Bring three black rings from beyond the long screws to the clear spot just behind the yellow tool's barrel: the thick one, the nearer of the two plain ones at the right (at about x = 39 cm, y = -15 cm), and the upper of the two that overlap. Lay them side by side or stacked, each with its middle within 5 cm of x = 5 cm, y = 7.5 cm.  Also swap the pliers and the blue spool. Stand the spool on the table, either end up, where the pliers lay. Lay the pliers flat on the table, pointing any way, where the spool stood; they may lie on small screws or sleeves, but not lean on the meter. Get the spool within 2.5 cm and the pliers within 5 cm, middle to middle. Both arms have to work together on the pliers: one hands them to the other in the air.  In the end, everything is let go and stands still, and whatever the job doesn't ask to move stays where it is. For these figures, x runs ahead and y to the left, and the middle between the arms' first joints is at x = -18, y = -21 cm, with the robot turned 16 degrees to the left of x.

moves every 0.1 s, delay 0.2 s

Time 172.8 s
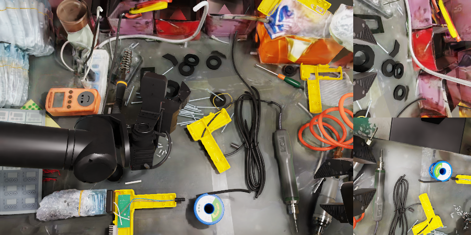C569 R567640266480598508489490599044e603519198 L498677340517559579598502478049e407606274

L480493422497499498490e482498486
L480489429495497496490e483497487
L483488443495496496490e488499489
L489492465496497497490e492499493
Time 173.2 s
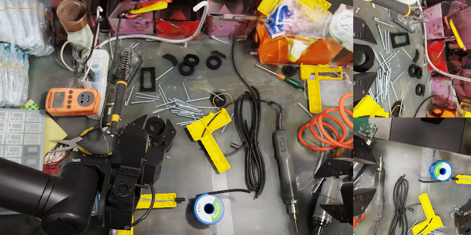C569 R567640266480598508489490599044e603519198 L487674310514558580598503480049e399605269

L496497485e497500497
L499499496
hold
hold
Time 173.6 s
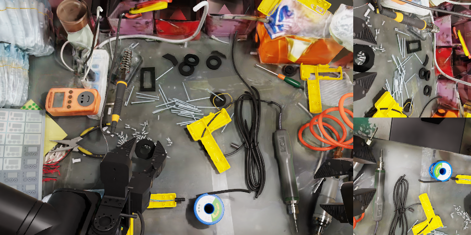C569 R567640266480598508489490599044e603519198 L483672298513561578599500484049e396605266

hold
L495502497
L490504494500499500490
L488506492500498500490
L488506492499498500490e488509483
L488507492499498500490e487509480
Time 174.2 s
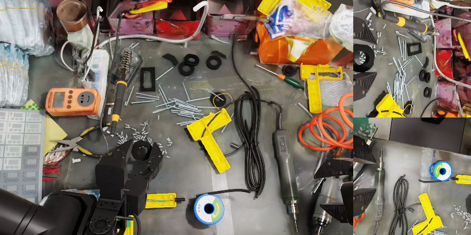C569 R567640266480598508489490599044e603519198 L480672296513561579599499484049e394605264

L489505493500498500490
L489506492499498500490
L488506492
L489506492500498500490e489506481
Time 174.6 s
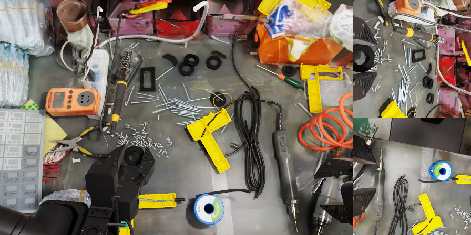C569 R567640266480598508489490599044e603519198 L476674294511561579599499487049e390608259

L488506492e489508479
L488507492499498500490
L488506493
L488506493500498500490
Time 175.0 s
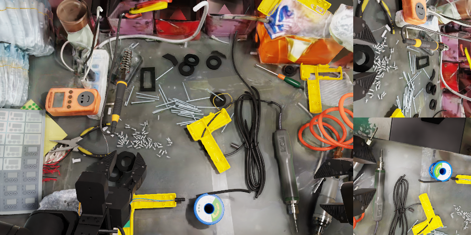C569 R567640266480598508489490599044e603519198 L470676291508561579599499490049e385609251

L487507493
L487508492499498500490e492503480
L488507492499497500490e492504480
L491506494
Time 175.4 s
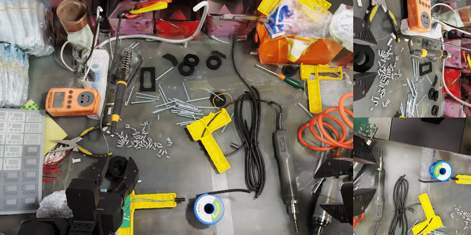C569 R567640266480598508489490599044e603519198 L466678289507561579600499492049e383609248

L494507497
L497507499
L499508499
L500505499
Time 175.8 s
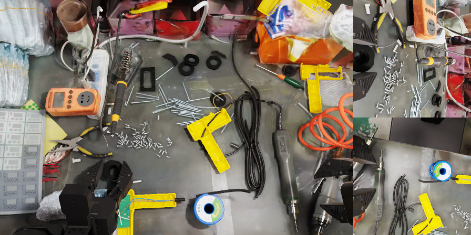C569 R567640266480598508489490599044e603519198 L462680287505561579600499494049e380610242

L500502500e498504493
L501501500500500500516e498503492
L500500500500500500516
L501500500500500500514
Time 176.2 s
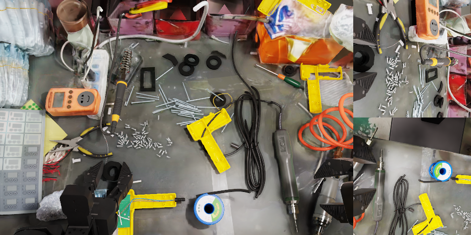C569 R567640266480598508489490599044e603519198 L462682287505561579600499494049e380611241

L500500500500500500506
hold
hold
hold
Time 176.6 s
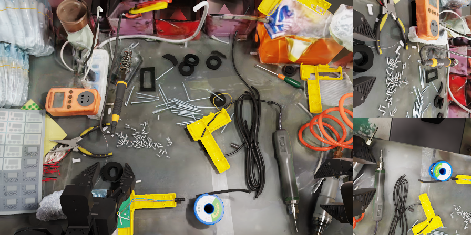C569 R567640266480598508489490599044e603519198 L462682287505561579600499495064e380611240

hold
L502494499
L502489499
L506487499
L509489498500501500500
L513490497
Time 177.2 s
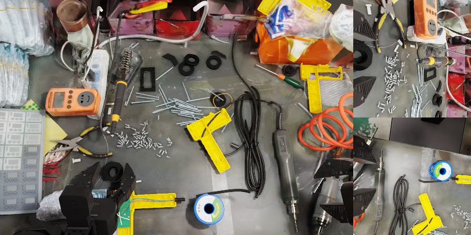C569 R567640266480598508489490599044e603519198 L462680286505561579600499494064e379611239

L512490497500502500500
L513491497e502506499
L508494499e501506496
L504498499
